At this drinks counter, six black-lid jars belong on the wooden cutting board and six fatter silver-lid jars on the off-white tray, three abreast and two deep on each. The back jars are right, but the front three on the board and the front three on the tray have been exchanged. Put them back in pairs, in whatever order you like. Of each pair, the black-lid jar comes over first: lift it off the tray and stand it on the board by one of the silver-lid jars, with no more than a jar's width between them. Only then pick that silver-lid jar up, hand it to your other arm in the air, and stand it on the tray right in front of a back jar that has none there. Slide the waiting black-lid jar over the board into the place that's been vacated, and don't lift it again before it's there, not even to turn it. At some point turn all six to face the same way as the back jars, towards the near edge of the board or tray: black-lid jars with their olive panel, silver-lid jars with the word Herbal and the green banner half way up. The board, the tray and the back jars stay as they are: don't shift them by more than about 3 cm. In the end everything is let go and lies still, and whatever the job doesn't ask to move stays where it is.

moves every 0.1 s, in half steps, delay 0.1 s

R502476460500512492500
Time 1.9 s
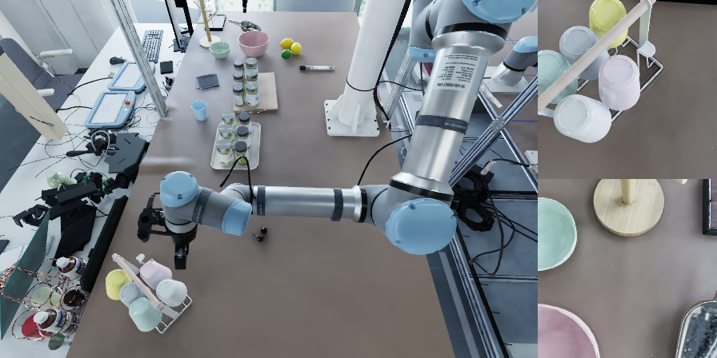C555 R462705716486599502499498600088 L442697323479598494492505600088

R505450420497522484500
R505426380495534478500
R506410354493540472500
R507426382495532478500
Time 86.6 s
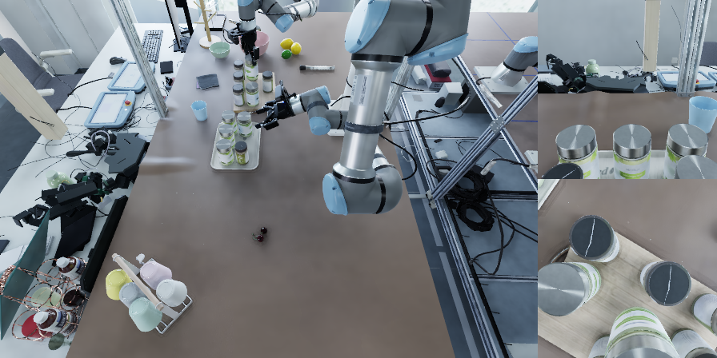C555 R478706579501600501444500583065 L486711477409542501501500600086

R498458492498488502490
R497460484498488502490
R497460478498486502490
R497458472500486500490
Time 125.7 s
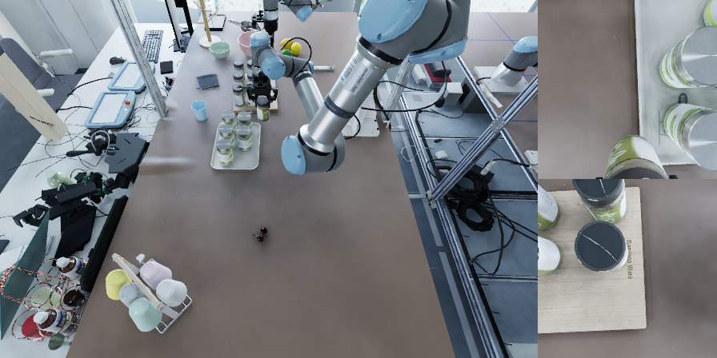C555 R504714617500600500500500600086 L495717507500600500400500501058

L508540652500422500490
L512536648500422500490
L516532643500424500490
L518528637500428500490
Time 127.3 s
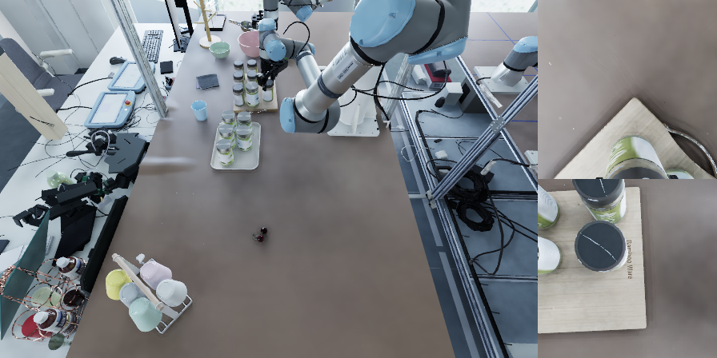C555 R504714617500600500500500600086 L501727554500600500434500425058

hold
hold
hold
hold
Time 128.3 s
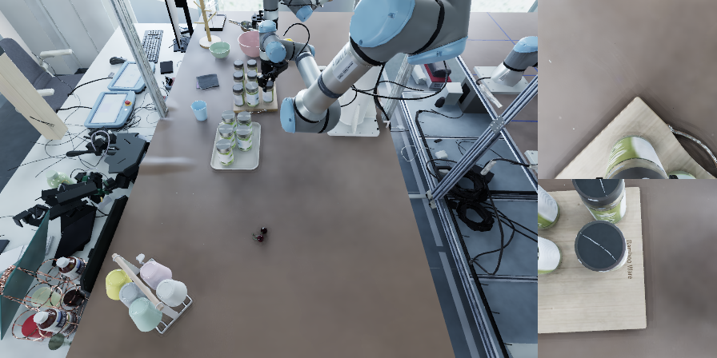C555 R504714617500600500500500600086 L501729554500600500434500425058

L500522496
L500516496500500500516
L500512496500500500516
L500508496498500500516
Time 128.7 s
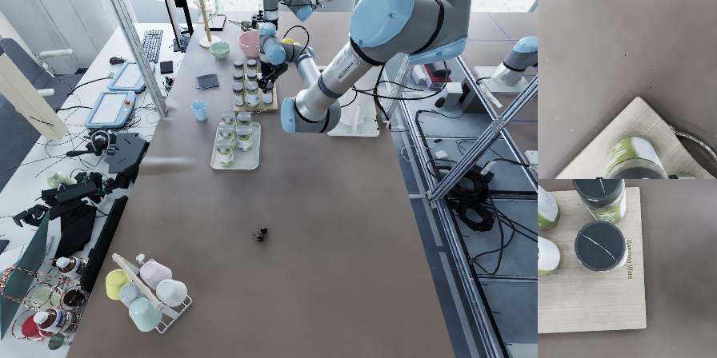C555 R504714617500600500500500600086 L501732554500600500434500425058

L500506496498500500516
L500480496498500500515
L500454498
L500404500500518500500
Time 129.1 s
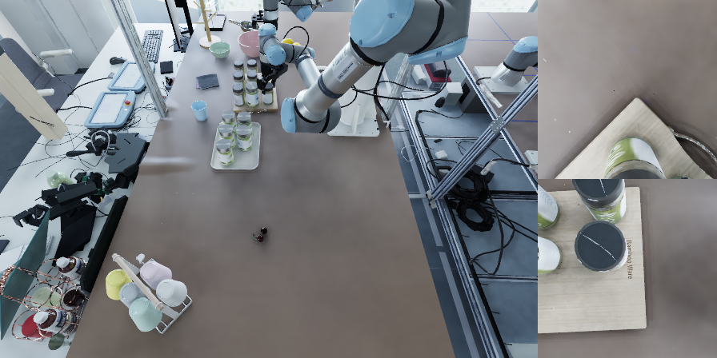C555 R504714617500600500500500600086 L501732554500600499434500425074

L498362502502534500500
L496378502502564500500
L498408500502590500500
L498444500502608500500
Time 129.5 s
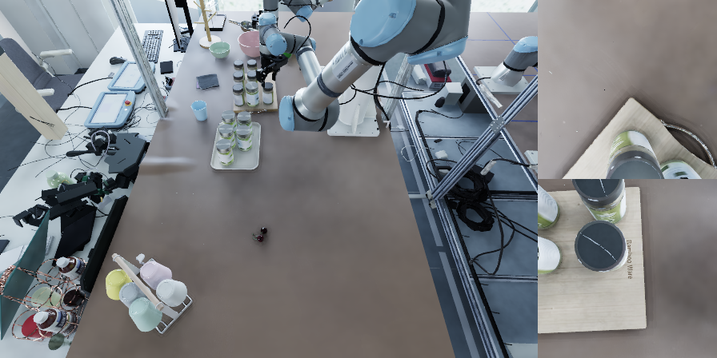C555 R504714617500600500500500600086 L502720554500600499425500434073

L498468500502620500500
L496482502502596500500
L496488502500566500500
L496492502500538500500
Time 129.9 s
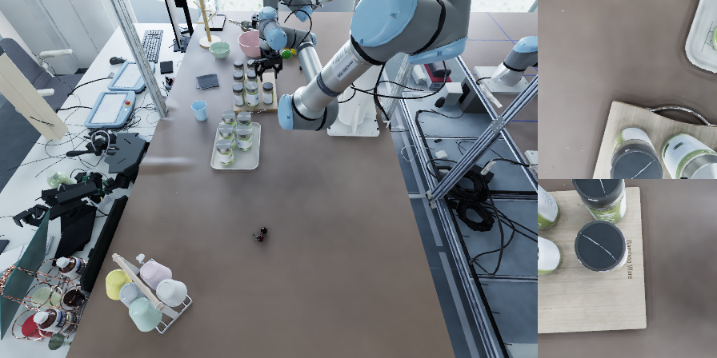C555 R504714617500600500500500600086 L502716554500600500405500469073

L496492502500518500500
L496494500500508500500
L496496500
L498496500
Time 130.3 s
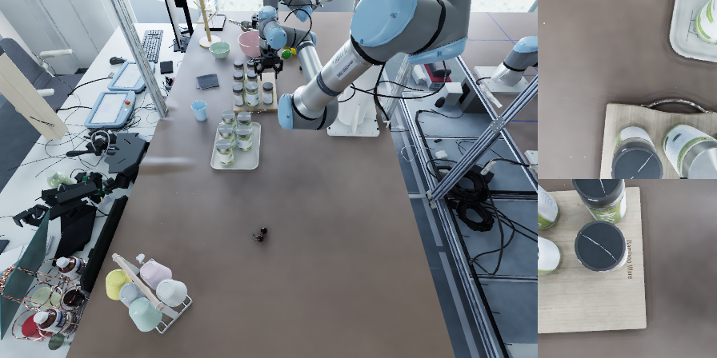C555 R504714617500600500500500600086 L502715554500600499401500485073

hold
hold
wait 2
L500500498502500500500
L498502492500506500500
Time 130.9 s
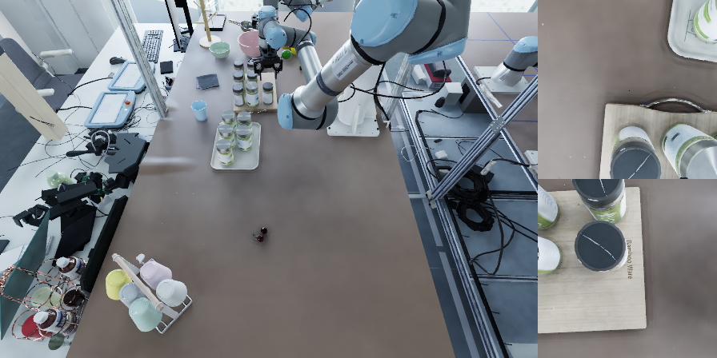C555 R504714617500600500500500600086 L501714554501600499401500485073

L493504482500512500500
L487510467500520500500
L482512451500528500500
L477516437500536500500
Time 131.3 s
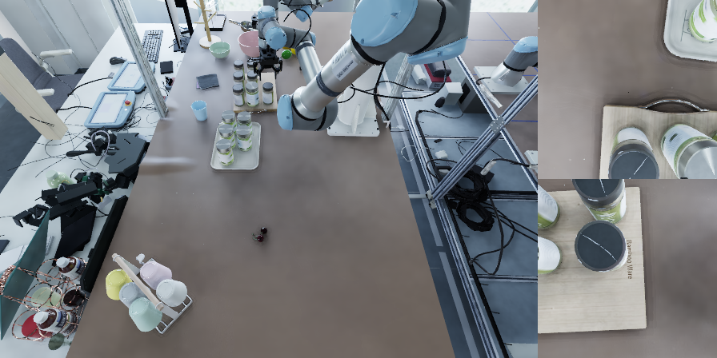C555 R504714617500600500500500600086 L501714552500600500401500489073

L473516423500542500500
L468518411498550500500
L466518399498556500500
L465518387498562500500
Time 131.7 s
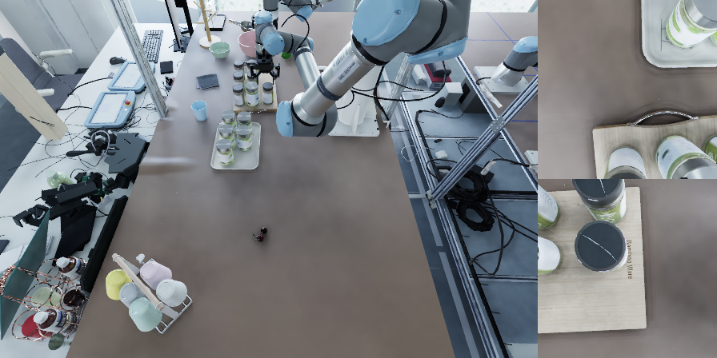C555 R504714617500600500500500600086 L498716544500600500400500506073

L465516379498568500500
L465514371500572500500
L466512365500576500500
L468508359500578500500
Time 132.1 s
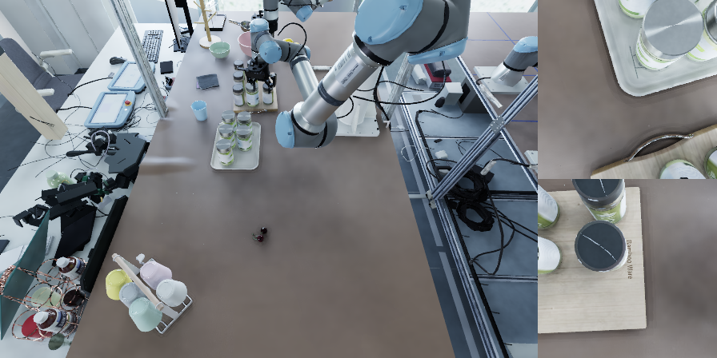C555 R504714617500600500500500600086 L493718530500600499405500533073

L472506355500580500500
L474502353500582500500
L478498353500582500500
L480496355500582500500
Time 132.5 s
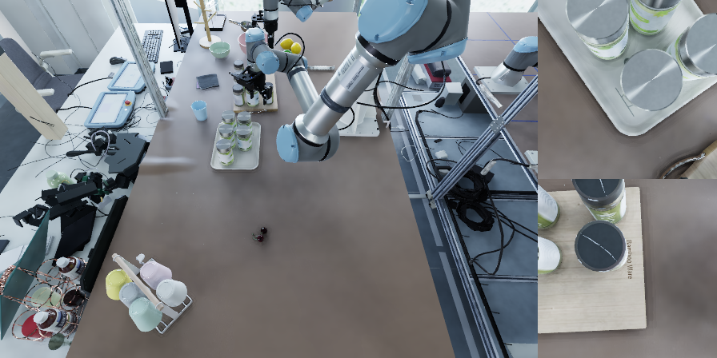C555 R504714617500600500500500600086 L490718513500600500421500562073

L484492357500582500500
L488490360500580500500
L492488364500578500500
L495486370500574500500
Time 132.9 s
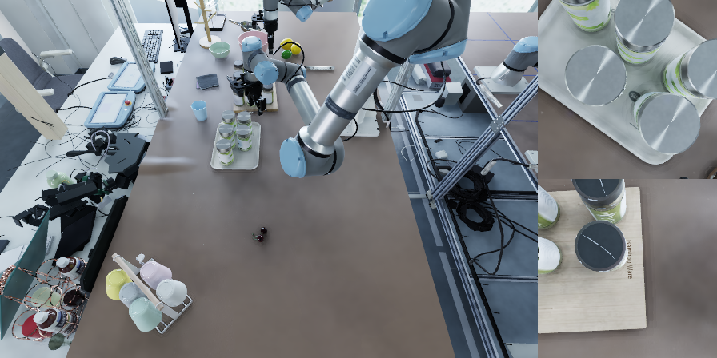C555 R504714617500600500500500600086 L487717496500600500446500584073

L499484378500570500500
L501484388500566500500
L504484398500560500500
L504484408500554500500
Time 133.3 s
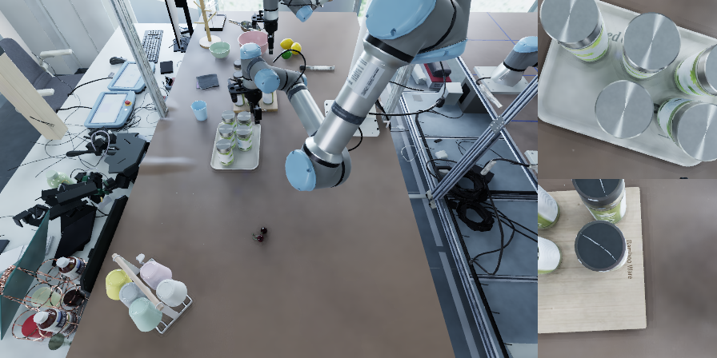C555 R504714617500600500500500600086 L487715482500600500473500596073

L505486420500548500500
L505486434500540500500
L506490448500532500500
L504492462500522500500
